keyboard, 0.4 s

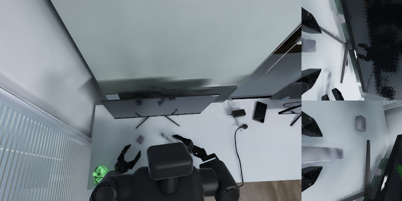R 144 1226 244, -75 50 44, 50 0 86, 61. L -110 1125 169, 49 27 83, 86 0 -51, 72. Camera 1251, -1 91 42, 100 1 0

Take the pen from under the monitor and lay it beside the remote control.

R> d45 r30 w34 i2 e2 j3 x12
